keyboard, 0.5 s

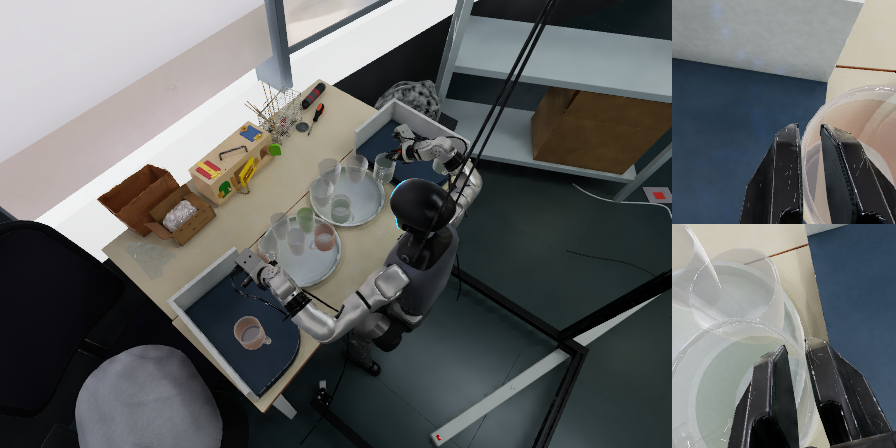R 178 1007 896, -62 63 46, 60 1 80, 9. L -258 1016 468, -62 63 47, 58 -4 81, 10. Camera 1164, 0 85 52, 100 0 0

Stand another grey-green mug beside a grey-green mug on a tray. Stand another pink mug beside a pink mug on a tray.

R> a30 f4 s35 i1 q6 x9 L> d50 f2 w19 e9 j2 x10
